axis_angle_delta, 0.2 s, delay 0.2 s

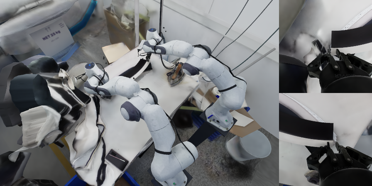R 786 -295 88, 7 0 -100, 45 -89 3, 31. L 792 289 85, 10 -2 -100, -49 -87 -3, 31. Camera 17 525 1139, 42 -38 -83, -67 -74 0

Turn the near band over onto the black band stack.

right position: -0.1 0.1 -0.1; rotation: 0.59 0.80 -0.13 0.2; gripper: 3.1
left position: 0.0 0.0 0.0; gripper: 3.1
